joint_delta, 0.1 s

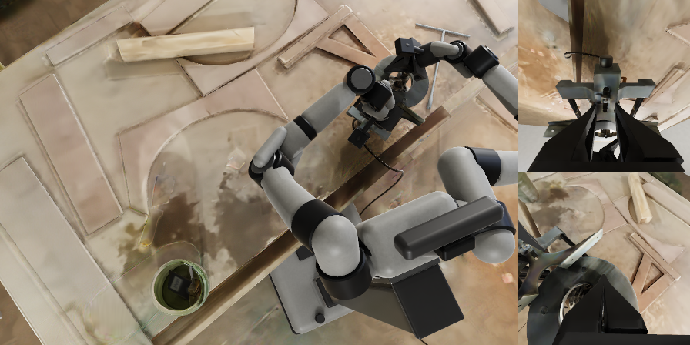R joints 22 79 33 -131 40 26 -64, 411 -248 265, 23 67 -71, 94 -34 -1, 0. L joints -45 4 -58 -101 -54 -78 -84, 309 -158 260, 13 -22 -97, 87 49 1, 27. Camera 69 322 1410, 18 -10 -98, -40 -92 2

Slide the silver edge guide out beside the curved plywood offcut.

R518510488505492516503500 L491580481415505520522473
